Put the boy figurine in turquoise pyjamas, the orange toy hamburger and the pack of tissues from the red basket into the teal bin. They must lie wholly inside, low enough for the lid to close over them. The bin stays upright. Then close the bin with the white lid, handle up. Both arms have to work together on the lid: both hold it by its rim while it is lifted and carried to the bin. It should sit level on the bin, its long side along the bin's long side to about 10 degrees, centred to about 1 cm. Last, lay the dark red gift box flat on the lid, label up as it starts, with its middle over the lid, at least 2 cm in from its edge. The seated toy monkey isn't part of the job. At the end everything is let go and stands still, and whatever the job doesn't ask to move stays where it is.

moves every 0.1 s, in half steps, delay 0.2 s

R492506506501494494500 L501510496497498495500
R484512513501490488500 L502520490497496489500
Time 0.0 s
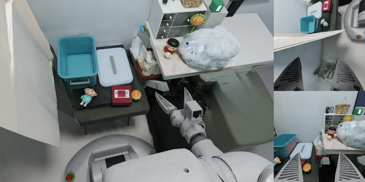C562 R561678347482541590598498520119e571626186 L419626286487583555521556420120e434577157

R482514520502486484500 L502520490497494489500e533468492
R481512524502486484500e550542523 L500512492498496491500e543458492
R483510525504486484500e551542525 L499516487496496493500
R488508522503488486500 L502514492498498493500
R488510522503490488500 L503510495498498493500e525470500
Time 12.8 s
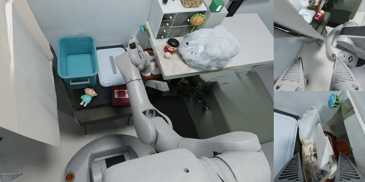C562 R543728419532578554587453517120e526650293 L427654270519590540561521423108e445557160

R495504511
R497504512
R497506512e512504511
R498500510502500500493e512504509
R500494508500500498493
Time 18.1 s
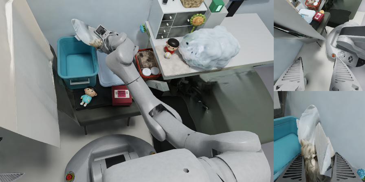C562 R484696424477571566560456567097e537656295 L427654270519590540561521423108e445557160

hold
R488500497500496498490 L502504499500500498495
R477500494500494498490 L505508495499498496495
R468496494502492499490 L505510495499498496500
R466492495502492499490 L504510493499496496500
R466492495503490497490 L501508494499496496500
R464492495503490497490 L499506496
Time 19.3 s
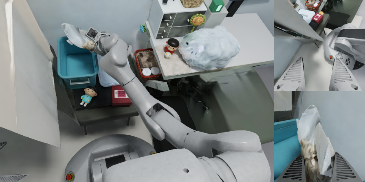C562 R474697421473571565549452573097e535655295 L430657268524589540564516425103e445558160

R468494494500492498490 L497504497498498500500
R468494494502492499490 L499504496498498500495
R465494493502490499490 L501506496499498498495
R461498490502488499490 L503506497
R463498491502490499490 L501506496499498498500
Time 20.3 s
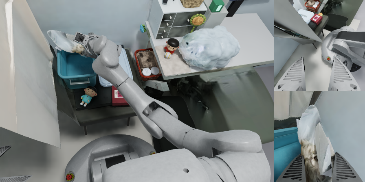C562 R459698417467571562535448578097e534654296 L432660267527588538566512426097e444558160

R479504501503492497490 L499506496e499510496
R474508497503490497490 L499506496499498498500
R468508494503488497490 L501506496
R467508492502488499490 L501506496499498498500
R467506492502490499490 L500508494
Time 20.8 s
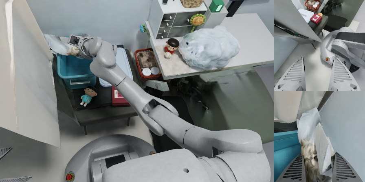C562 R453701416464571560527446580097e534653297 L433661266529588538568509427097e443559160

R467508492502490499490 L499508496499496498500
R470504495502492499490e504494516 L499506498
R478510497500492498490e508496517 L499504496498498500494
R494516507500494498490 L501506496499498498494
R491520502500494498490 L503506495
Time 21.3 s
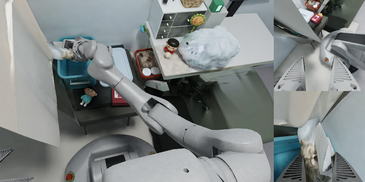C562 R446704413460571558519445581097e534653298 L433662265530588538569508428094e442559160

R490522499500494498490 L501506496499498498500
R488522499500494500490 L499506496
R484522498500494500490 L501506496497498497500
R486524498500494500490 L499508496
R488518499500494500490 L499506498e497508497
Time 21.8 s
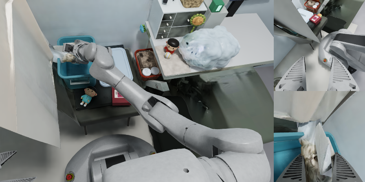C562 R445711413459572556514444582097e534652299 L434663265531587537570505429090e442559160

R492518500 L499506498499496498500e499510496
R496520501500496500490 L500506498
R496524499e509498513 L503504497
R498526501498496501490e509498513 L502504499499498498500
R502524507 L500506498
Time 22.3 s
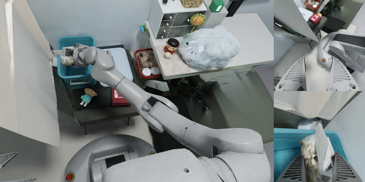C562 R443718412457573554510445583097e534652300 L435665264533587537571503430090e441560160

R500522506500498500490 L500506498499498498500
R496522501500496502490 L501506496
R496518501 L499506496499496498500
R499516504 L499508496499496498495
R499518504 L499508496499496498495
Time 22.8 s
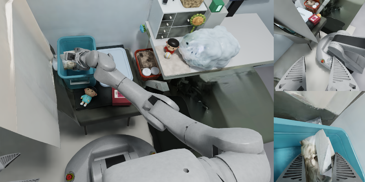C562 R443725412456573552508445583096e535652301 L437666264534586537572501431090e440561160

R498516501498498501490 L499506496
R496510501 L497506495498498500500
R497506505 L497508495
R497506505 L499508496499498498500
R495504505 L499506498
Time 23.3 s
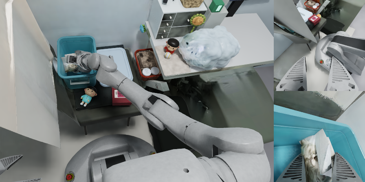C562 R444731412455574551506446584096e534651301 L438667263536586537573499432085e440561160

R495504503 L497504497
R495502503e508498510 L497504497498498500500
R495500505e508498510 L499504498
R505500514 L500506498e499510498
R502502509 L502504499499498498500e499510496
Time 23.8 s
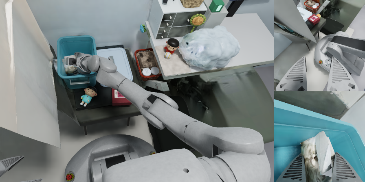C562 R443733411455574550507447584096e534650302 L438668263536586536574497433085e439561160

R495500503 L502504499
R493498502
R493498504 L498502500
R493498502 L498504500500498500500
R493498502 L499504498
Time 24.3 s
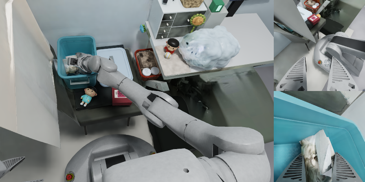C562 R444735412455574551507446584096e534650303 L439669262537585536574496433085e439562160

R493498502 L498504500
R500500500 L500500500
R500500500
R503490497
R502492499
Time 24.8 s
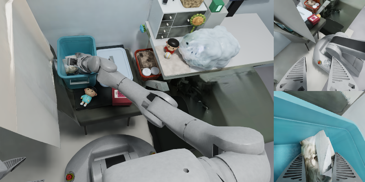C562 R443735412455573551507446584096e533649303 L439669262537585536575495434085e439562160

R504496501e502502500
hold
hold
hold
hold
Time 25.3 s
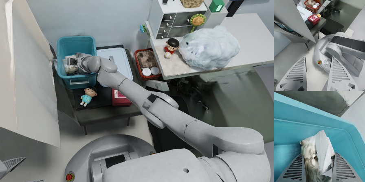C562 R443734411455573551507446584096e534650302 L439669262537585536575496434085e439562160

R501498502500500500516
R501500502500500500516
R500500502500500500512
hold
hold
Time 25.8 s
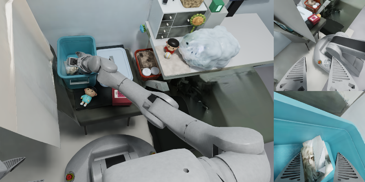C562 R444734411455573551507446584110e535651302 L439669262537585536575496434085e439562160

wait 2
R498474501
R498454500
R504428501
R505416495
R503402497
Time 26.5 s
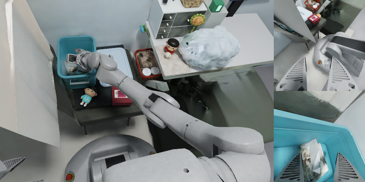C562 R443725412454573551507446584110e536651303 L439669262537585536575496434085e439562160

R502400499
R503394505
R501392504
R501434504
R501476504
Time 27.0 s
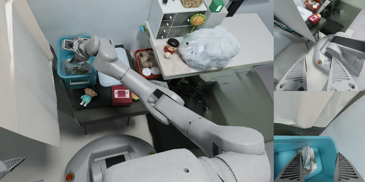C562 R443700411454574550507447585110e539650306 L439669262537585536575496434085e439562160

hold
hold
hold
hold
hold
R501498494499504504500 L507510498498496493494
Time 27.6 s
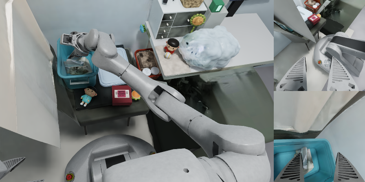C562 R443697412455573551507446584110e540650308 L439669262537585536575496434085e439562160

R503496488496508509500 L516520496497494489494
R505502489495508511500 L514518495496494491500
R507504481492512515500 L510514494498496493500
R509504473489518520500 L514514495498496493500
R507506471489516520500 L509512496497496495500
R505508466489512518500 L509512496497498495495
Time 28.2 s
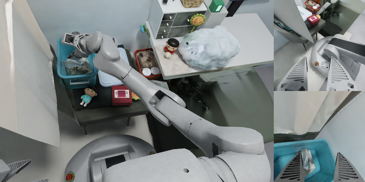C562 R445694410452570553521450584110e541653303 L443673262542583537577489438078e436564160

R507508465489514518500 L515512498498498493495e490516498
R509506463489516520500 L513512497497498495500e493518496
R505508470492510515500 L506508500
R505510470493508513500 L509508498499498498500
R510508469493510513500 L509510498499498496500
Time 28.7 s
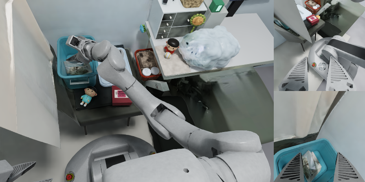C562 R447694404448566554537460584110e542659294 L445675261544582536578485440072e435566160

R511508466490512514500 L509510498
R511508466490512516500 L506510501500498498500
R508508475493508511500 L504506501
R507512473494508509495 L506504501499500498495
R511508472493510511495 L508506500499500498495
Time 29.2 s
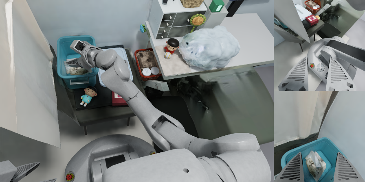C562 R450694398446563556547468582110e542663285 L448677261545581537579483441072e434567160

R514510469493510511500 L510506501499498496500
R516510469493510511500 L508506500
R518510470491512510500 L508506500501498496500
R514510477494510509500 L506506500
R514510479494508507500 L503504503
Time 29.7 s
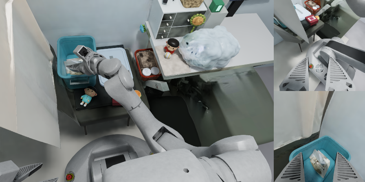C562 R453694391446561558556476579106e542666276 L450679261547580537579480442067e433568160

R516510477494508507500 L501504502500500500500
R519510474492510506500 L506506501499500498500
R521512472492512506500 L508506500
R521510472494512507500e492500450 L508506502499498496500
R521512472494510509500 L508506502
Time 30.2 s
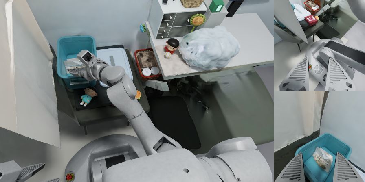C562 R456695386446561559563482576106e541667267 L451680261548580537579479442067e432569160

R516512479494508507500 L504504501
R514512479493508504492 L506504501500498498495
R517512475493508504491 L508504500499498498495
R519514474493510504495 L506504500
R520514472491510504500 L508504502500500498500
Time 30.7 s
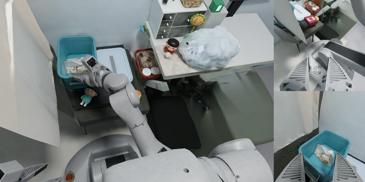C562 R460696381448561560569489572097e540666258 L452681261549579537580477444061e431570161

R518514471491510504500 L510504502501498496500
R516514471491510504500 L508504502
R513514474493508504500 L505504503
R512516476491506502500 L505504503500500498500
R514522477489508501500 L508506502
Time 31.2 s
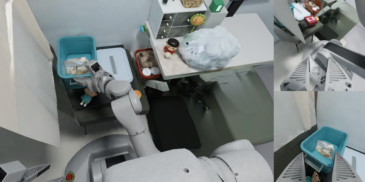C562 R464698375450563560575495566097e538665251 L454682262549578538580476445061e430570161

R514524477489508501500 L506506501499500498500
R514524477489508501500 L504506501
R516526477487510501500 L506506501499498498500
R518526478487510501500 L510506501
R512518485492506500500e498498493 L508504500
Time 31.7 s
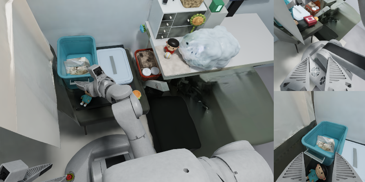C562 R467703370453567558579502562097e537663247 L456683262550578538580474446061e429571161

R510524492492506498495 L508502502501500496500
R503530495490506499495 L508504502
R499532496488508499500 L508504502500498498500
R499532496488508499500 L505506503
R499532496488508499500 L508506502500498498500
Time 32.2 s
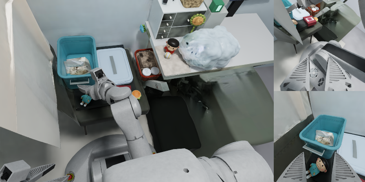C562 R469709368458572555582505557092e534661246 L457684262552577538580473447061e428572161

R501532496488508499500 L508506502
R497532497488510499500 L508506502500500498500e488496507
R496530499490512499500 L508506502e487496509
R494526499490512499500 L510506501499500496500
R498526500492512498500 L510504501
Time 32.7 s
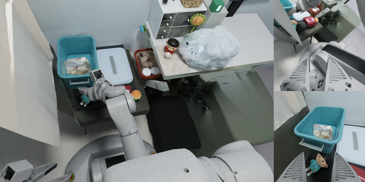C562 R469716367463577551587509549092e529659248 L459686263552576539580472448061e427573162

R498524500492510498500 L508504502
R498522500494510499500 L508504502499498498500
R500512500496506499500 L506502500
R503510497496508499500 L508502500
R507510496496510499500 L510504502500498498500
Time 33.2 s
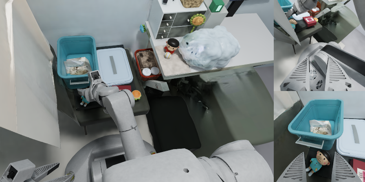C562 R469721367468580550590509542092e528658251 L460687264553575539581470449061e426573162

R510512494496512499500 L512504503
R508512494496512499500 L510504502500500498500
R509514490494510499500 L508504500
R507514489494508499500 L504504501499500498500
R506512493496508499500 L504504501
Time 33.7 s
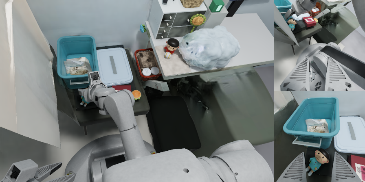C562 R470722366474582551594509533092e528658251 L463687264554574540581469449061e425574162

R503508497498508501500 L504504501
R505506495498506501500 L504504501
R506510491 L506502501500498498500
R506510491496504499500 L506502501
R506508493e511510507 L504502501e494494507
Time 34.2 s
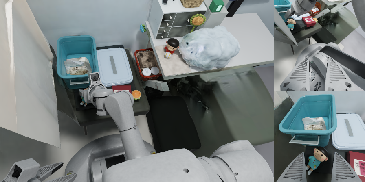C562 R472723365477583551595509529092e528659251 L464688264554574540581468450061e424575163

R505508495498504500500e513512507 L504502501e492492508
R510506502 L508502500
R505506497498504500500 L506502500
R501504496 L506500500499500496500
R500504494498504501500e505504503 L506500501
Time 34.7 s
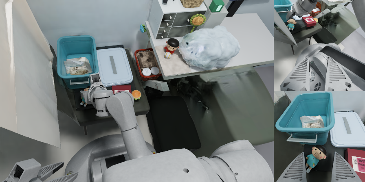C562 R473724364480584551596508526092e530660252 L464689265554574540581469450061e423575164

R504508493e509506504 L506502501
R507508498498504500500 L506502501
R503504497 L504504499
R501504494498504500500 L504502499500498498500
R501506494
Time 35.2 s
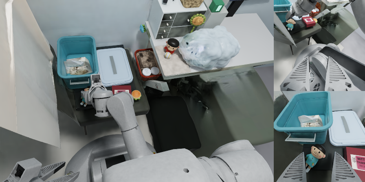C562 R474725363481584550597508524092e530660252 L465689265555574540580467451061e422575164

R500506494
R501506494e505504503
R501506494e507506504
R499504496
hold
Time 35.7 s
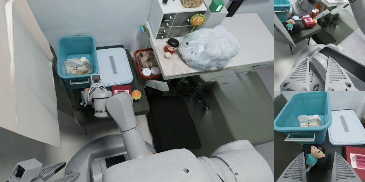C562 R475725363482585550597507522092e530660251 L466689265555573541581467451061e423575164

hold
hold
hold
hold
hold
R494512507500508502500
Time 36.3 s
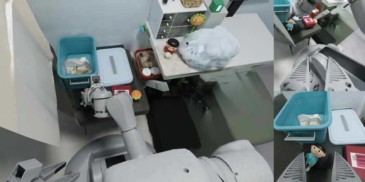C562 R474725363482585550597508522092e530660252 L465689265555573541581467451061e423575164

R489522512498516501500
R485534519498520501500
R486538523500520502500
R497528520500516500500
R500524516500508500500
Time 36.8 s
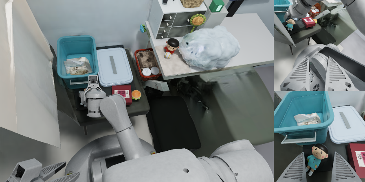C562 R471731365486585551599510511092e528659253 L465689265555573541581467451061e423575164

R496522516
R498524516
R501516513
R501512511
R501512511
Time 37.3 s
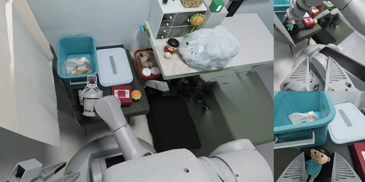C562 R470736368488585552599510508092e528659256 L465689265555573541581467451061e423575164

R502512509
R504512509
R504512509e513510516
R504512509e513510516
R504508509
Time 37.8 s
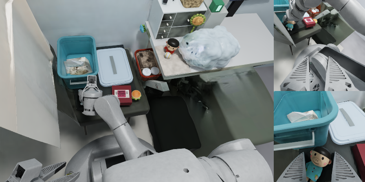C562 R469739370487585551599511507092e528659258 L465689265555573541581467451061e423575164

R501504504500502498495
R500502502500502500495
R500500500500500500490
R502500500500500500490
R500500500500500500490
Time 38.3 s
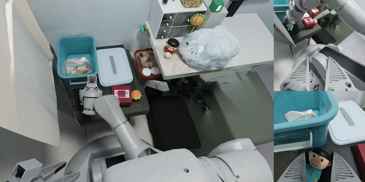C562 R470740371488585551599510506083e529660259 L465689265555573541581467451061e423575164

R500500500500500500490
R500500500500500500490
R500500500500500500490
R500500500500500500490
R502500500500500500495
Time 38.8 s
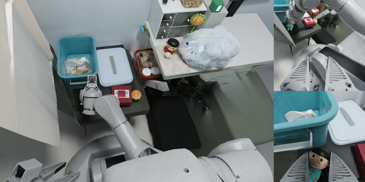C562 R470740371488585551599510506068e529660259 L465689265555573541581467451061e423575164

R502500500500500500495
R502500500500500500495
R502500500500500500505
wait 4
R502480499500498498500
R503458497500496498500
R503454488502484492500
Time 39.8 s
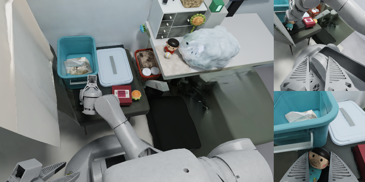C562 R470738371488585552599509507068e529660259 L465689265555573541581467451061e423575164

R502462478501472488500
R508454461506468491500
R513436456513470497500
R517426442514482510500
R519416441511492521500
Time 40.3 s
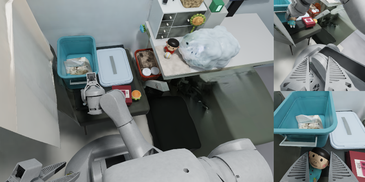C562 R472725366483583554596502527068e534663256 L465689265555573541581467451061e423575164

R500406459509494529500
R480400481509494529500e520502464
R475404502508492527500e504500491
R479414511506492524500
R484448506505494514500
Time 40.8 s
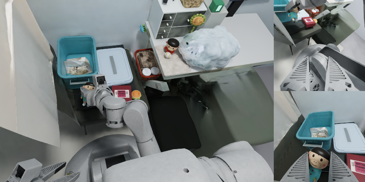C562 R472704360465573559593518533068e543666246 L465689265555573541581467451061e423575164

R489476503503498505500
R492494500
R492494498
R492494498
R492494498
R492494498
R496496499
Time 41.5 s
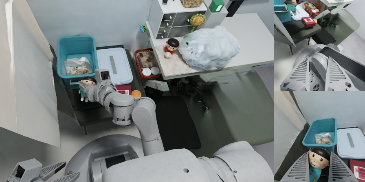C562 R470696361458568560590524536068e543666246 L465689265555573541581467451061e423575164

hold
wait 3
R495498511 L505504503
R492498523502498500500 L511506505499498498500
R492498531 L513508505
R495500530502500500500 L513506505499498498500
